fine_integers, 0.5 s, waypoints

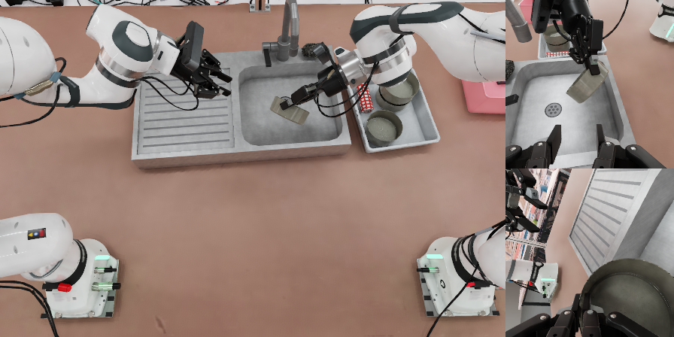R 421 -55 196, -25 85 -46, 45 -32 -84, 7. L 449 108 252, -4 -77 -64, -100 5 0, 42. Camera -99 33 1037, 36 1 -93, 0 -100 -1
42093,-5532,19627,-19483,-6324,-416,738,44916,10827,25175,16503,-17368,7681,4225

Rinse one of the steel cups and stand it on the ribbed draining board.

37630,-3783,18916,-19904,-11366,-2697,16,44898,10844,25190,16504,-17367,7681,4243
